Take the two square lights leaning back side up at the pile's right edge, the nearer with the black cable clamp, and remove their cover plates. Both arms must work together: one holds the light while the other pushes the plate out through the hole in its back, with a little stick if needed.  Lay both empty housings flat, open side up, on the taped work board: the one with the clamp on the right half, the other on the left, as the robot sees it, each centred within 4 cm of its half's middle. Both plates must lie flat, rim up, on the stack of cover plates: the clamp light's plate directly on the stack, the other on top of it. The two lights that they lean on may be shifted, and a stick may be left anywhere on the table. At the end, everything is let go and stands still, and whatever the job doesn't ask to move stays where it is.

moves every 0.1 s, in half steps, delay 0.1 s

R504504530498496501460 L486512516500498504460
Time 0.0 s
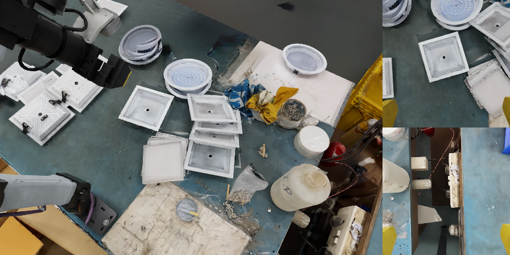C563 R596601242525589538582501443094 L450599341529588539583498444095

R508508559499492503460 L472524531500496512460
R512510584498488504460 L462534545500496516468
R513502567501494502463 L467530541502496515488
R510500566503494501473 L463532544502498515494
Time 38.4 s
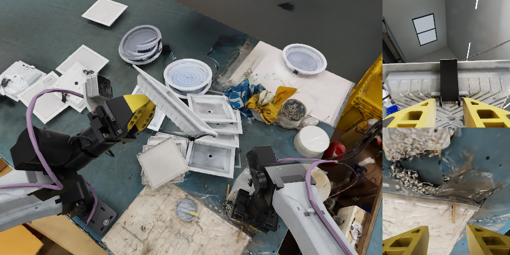C563 R533661269484597481592507462034 L480586312581458542474411462024

R476478583508494535500
R480500552500494526500
R480498552501494528500
R481490561504492530500
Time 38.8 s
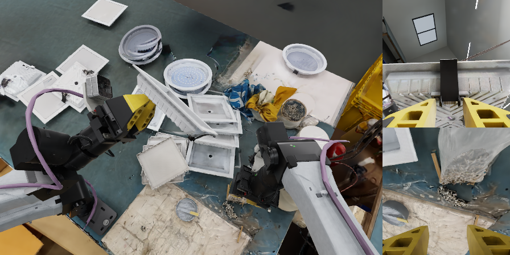C563 R531655281472595488590522464034 L480586312581459542474411462024

R482484579509492534500
R484480585513492537500
R484480580514492538500
R483484564512492535500
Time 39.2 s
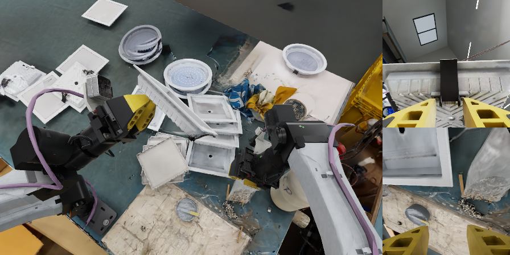C563 R529650295458590495587539469034 L480586312581459542475411462024

R481476565517490539500
R480468566520490544500
R476456568526488547500
R474448565529488548500
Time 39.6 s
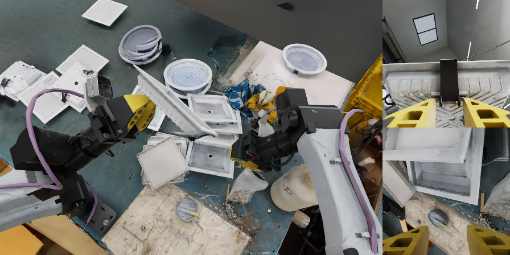C563 R528644304445584502581554476034 L480586312581459542475411462024

R469440552532488548500
R465432547534486547500
R463424535535486549500
R462412533539486549500
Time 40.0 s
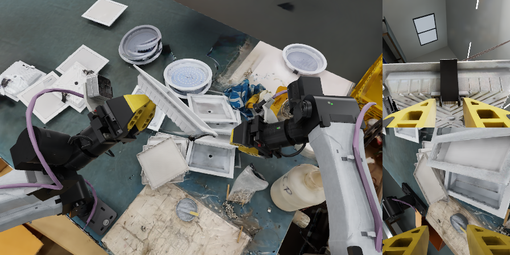C563 R524631311428568512568573490034 L480586312581459542475411462024

R460404520539484549500
R459386513545484547500
R460366503551482546500
R461348493556482545500
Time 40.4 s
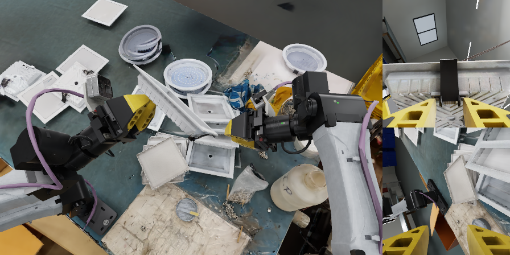C563 R519621312415551515552585503034 L480586312581459542475411462024

R463348482554478547500
R464356475553478548500
R474402485541482536500
R482436494529486524500
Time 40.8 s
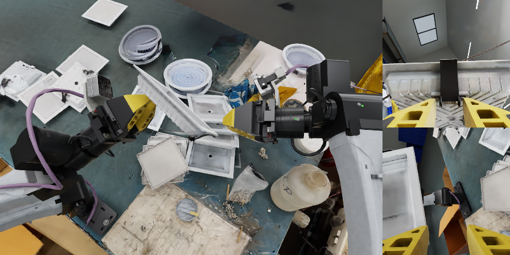C563 R515603309407534518537590521034 L480586312581459542475411462024

R491462505521492515500
R495478508516494511500
R496488509512494509500
R496490509512494509500
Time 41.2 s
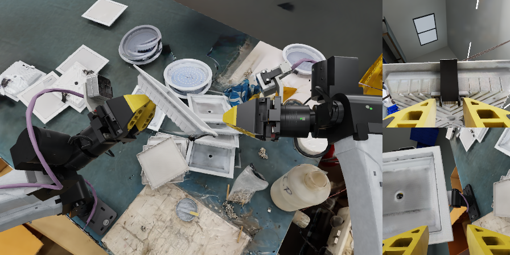C563 R514598308405527517531591528034 L480586312581459542475411462024

R496492509510496505500
R499500510508498505500
R499506510
R500510507
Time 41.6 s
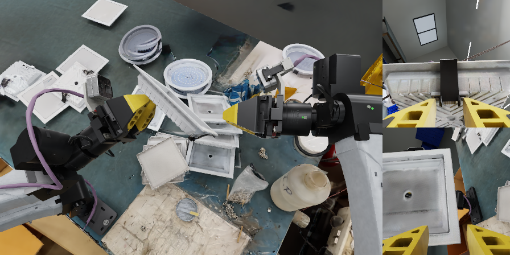C563 R514595308404523517528590535034 L480586312581459542475411462024

R500512504
R501510502
R500508500
R500508500
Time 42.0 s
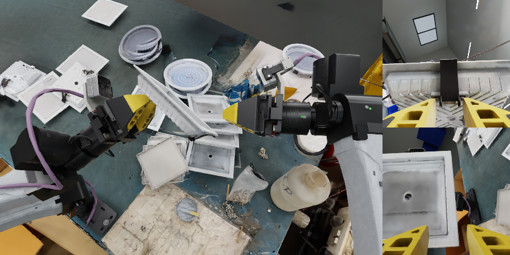C563 R514596309404523517527590535034 L480586312581459542475411462024

R500506500
hold
hold
hold
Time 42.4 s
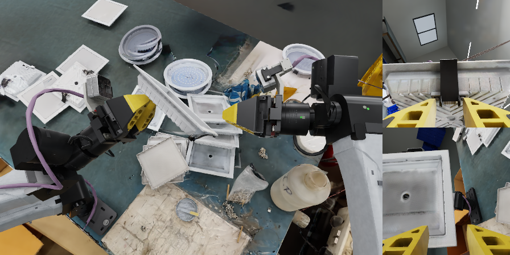C563 R514597309404523517527590534034 L480586312581459542475411462024

R483506503503496501500
R468512505507494503500
R466512506507494503500
R462506500507494503500
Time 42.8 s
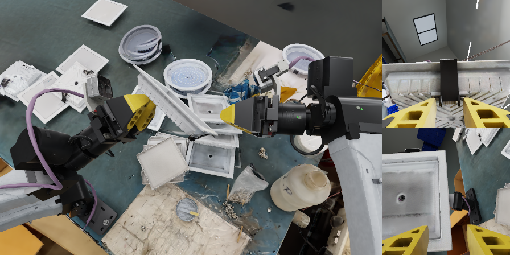C563 R511602310404522515526591531034 L480586312581459542475411462024

R466480495513496502500
R469474491513498502500
R471466487514500501500
R478456487517500501500
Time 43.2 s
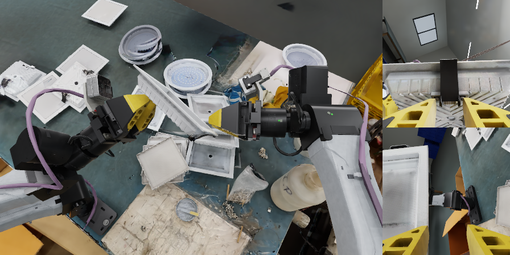C563 R507606311403522513525592530034 L480586312581459542475411462024

R482456490516500500500
R478462490515500498500
R477470489513500499500
R476474487511500498500
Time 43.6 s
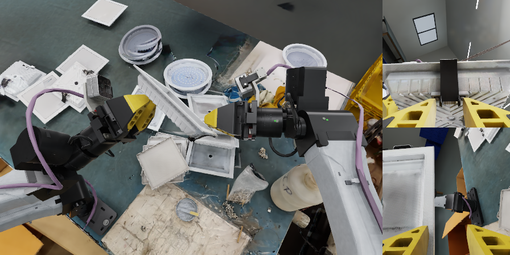C563 R505604311403520514524592532034 L480586312581459542475411462024

R476472487511498498500
R476472487510498496500
R479472485510498496500
R479474485507498496500
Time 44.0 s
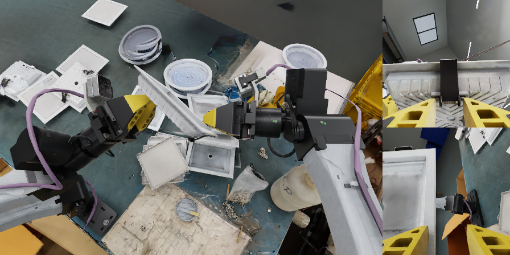C563 R505604311403519515523591533034 L480586312581459542475411462024

R481474484507498496500
R481474484507498496500
R481476484508498498500
R484478486506498499500
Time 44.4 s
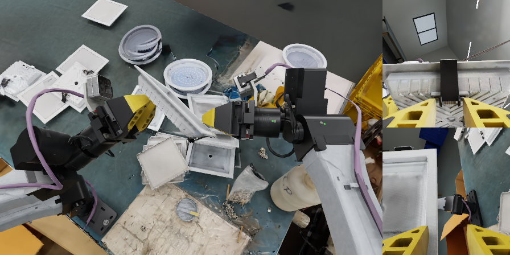C563 R504603311403521515525591534034 L480586312581459542475411462024

R492486491
R510498505
R519506512
R516508511
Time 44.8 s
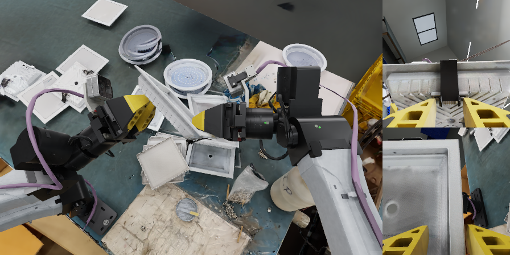C563 R499600307403520512524590538034 L480586311581459542475411462024

R515508509
R512508509
R506506506
R500504504
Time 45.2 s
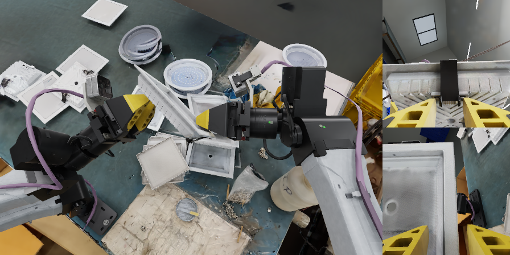C563 R502600308403520514524590537034 L480586312581459542474411462024

R499504503
R499504503
R499506503
R499504503
R499504503
R498504501
R498504501
R498504501
R498504501
R498504501500500500465
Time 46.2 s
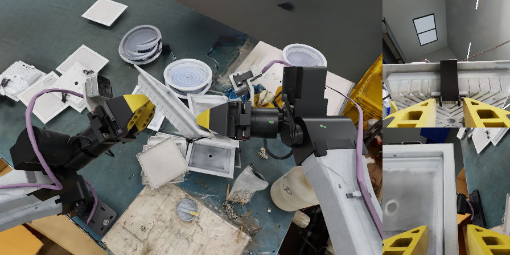C563 R502600308403520514524589537034 L480586312581459542474411462024

R498504501498500501465
R498504501498500501486
R500502500498498501489
R499502498498498501489
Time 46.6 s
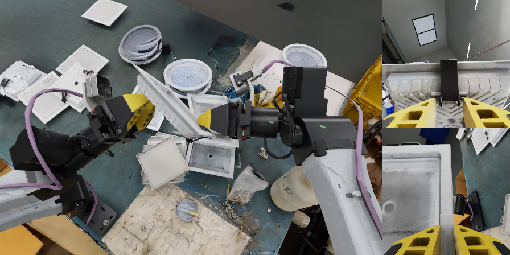C563 R502600309403521515525589538012 L480586312581458542474411462024

R499502498498498501489
hold
hold
hold
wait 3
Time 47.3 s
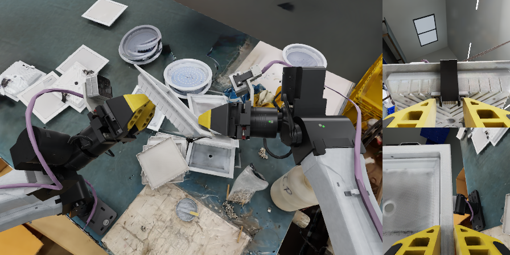C563 R502601309403520514524590537012 L480586312581459543475411462024

hold
hold
hold
L500498500502500499520
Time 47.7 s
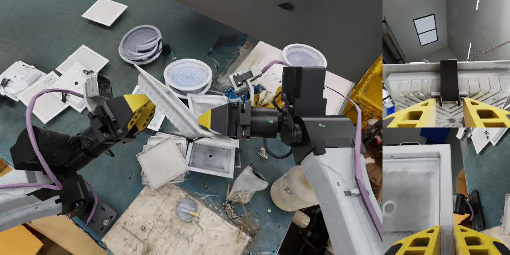C563 R502601309403520514524590537012 L480586312581459543475411462024

L500498500502500499520
L500498500502500499518
R501492502 L503504501
R501490502 L504508502
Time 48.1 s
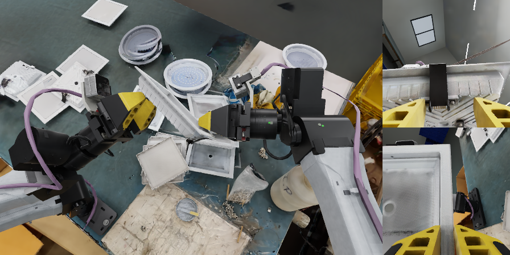C563 R502602308403521514524590535012 L479585312580457542473412461043

R501490502 L504508502
R499490503 L478520490
R499490503 L452530480499498505500
R499490503 L441538503498484513500
